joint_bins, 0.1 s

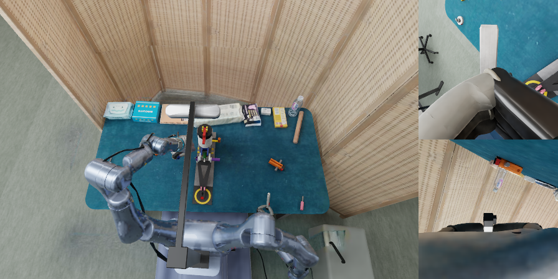R joints -6 -103 145 38 74 110 -125, 172 -337 110, 90 -43 2, 41 84 -36, 11, tips -8 105 111, -23 113 142, -29 85 92, -45 83 82, -60 78 70. L joints -143 -38 36 -105 -1 -23 49, 332 120 323, -33 44 -83, 55 -63 -55, 18, tips -3 95 111, 16 111 141, 19 65 66, 34 65 59, 50 71 53. Camera -83 -48 1322, 46 2 -89, 5 -100 0

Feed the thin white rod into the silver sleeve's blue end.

128 127 128 124 126 129 121 0 128 128 128 128 128 128 128 128 128 128 128 128 128 128 128 126 121 126 149 128 108 126 0 128 128 128 128 128 128 128 128 128 128 128 128 128 128 128
